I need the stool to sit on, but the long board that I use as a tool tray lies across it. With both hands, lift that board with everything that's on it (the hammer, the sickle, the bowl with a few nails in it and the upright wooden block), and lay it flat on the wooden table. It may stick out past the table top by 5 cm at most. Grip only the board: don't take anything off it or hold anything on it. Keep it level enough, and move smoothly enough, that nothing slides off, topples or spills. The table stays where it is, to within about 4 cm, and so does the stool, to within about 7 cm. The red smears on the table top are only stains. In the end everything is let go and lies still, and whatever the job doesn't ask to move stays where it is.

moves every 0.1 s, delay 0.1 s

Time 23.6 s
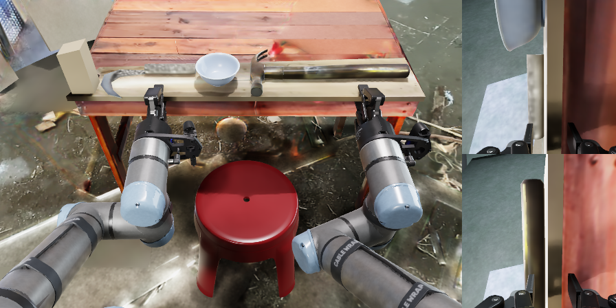C549 R573645423501500600500600500038 L458644424498500600500600500036

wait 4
R500501496499500500507 L501501496500500500507
R500501491499500500507 L501501491500500500507
R500501485500500500516 L501501485500500500516
R501500481500500500516 L501499480500500500516
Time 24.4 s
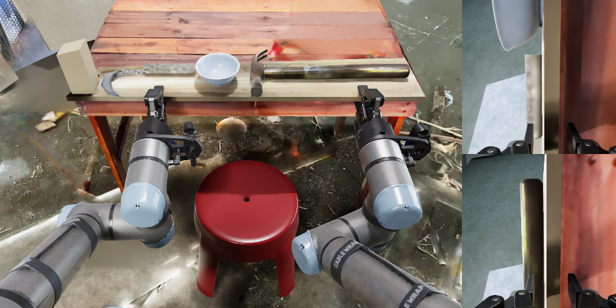C549 R572645422501500600500600500043 L458645423498500600500600500039

R501499479500500500510 L501498478500500500513
R501498478500500500517 L501498478500500500518
R500498479500500500510 L500497479500500500514
R500497480500500500508 L500497481500500500508
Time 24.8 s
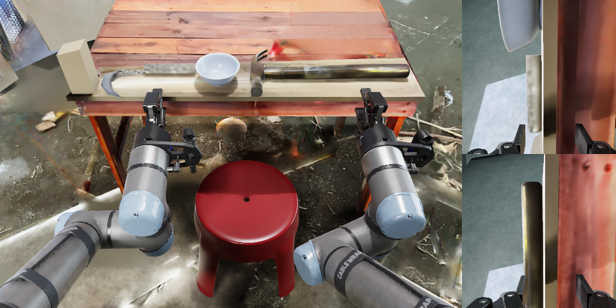C549 R572645417501500600500600500054 L459645418498500600500600500052

R500497482500500500508 L500497482500500500509
R500497486 L500497486500500500505
R500495485500500500507 L500494485500500500507
R500492484500500500507 L500491484500500500507
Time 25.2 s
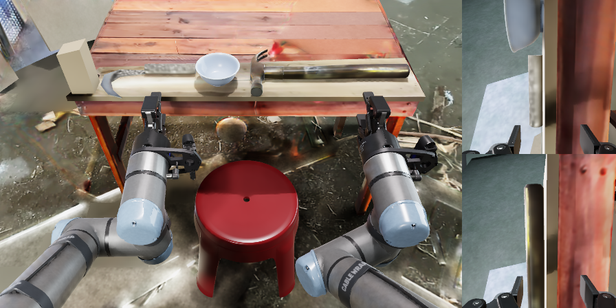C549 R572645413501500600501600500062 L459644414498500600500600500061

R501490484500500500507 L500490484501500500507
R501486485500500501513 L500486485501500500512
R501483486500500501507 L500483487501500500510
R501484489500500501506 L500484489500500500505
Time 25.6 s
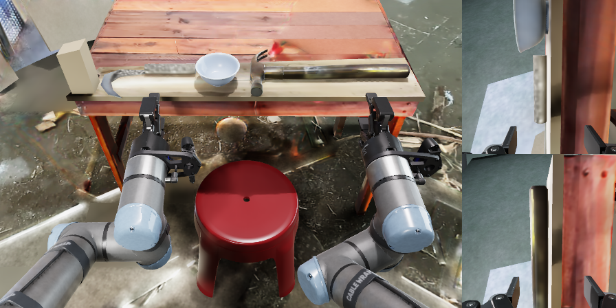C549 R572642410501500600500600500069 L459642411498500600500600500068

R500488492500500500506 L500487493500500500505
R500492495 L500491495
R500495497 L500495497
R500497498 L500497498
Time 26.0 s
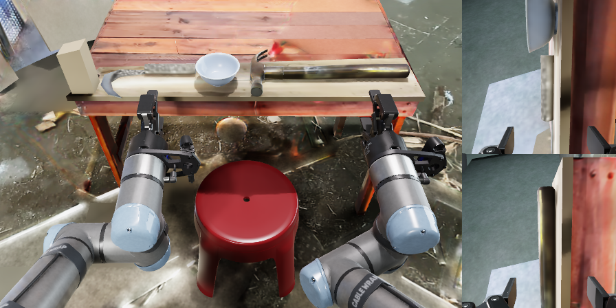C549 R572639408501500600500600500074 L459639409498500600500600500073

R501498499 L500498499
hold
hold
hold
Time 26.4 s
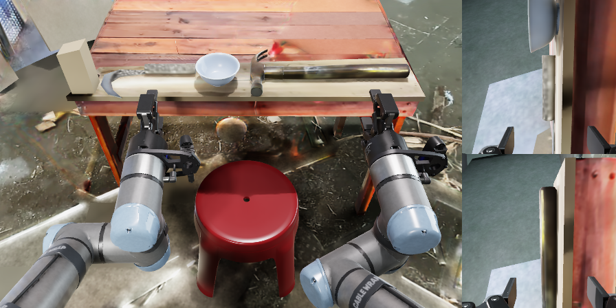C549 R572639407501500600500600500074 L459639408498500600500600500073

hold
hold
hold
hold
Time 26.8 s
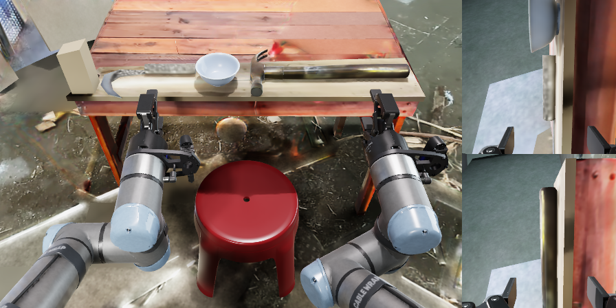C549 R573639407501500600500600500074 L459639408498500600500600500073

hold
hold
hold
hold
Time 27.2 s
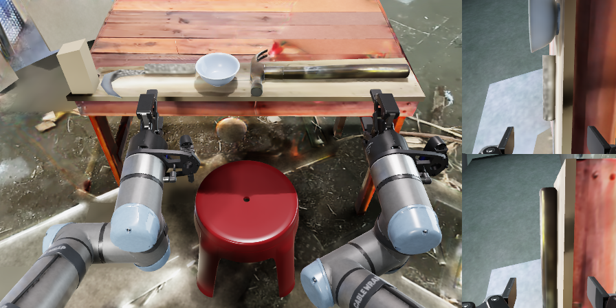C549 R573639407501500600500600500074 L459639408498500600500600500073

hold
hold
hold
hold
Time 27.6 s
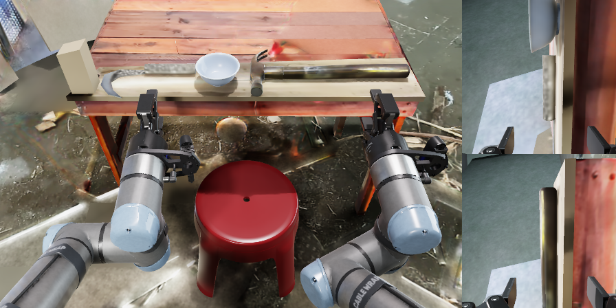C549 R573639407501500600500600500074 L459639408498500600500600500073

done
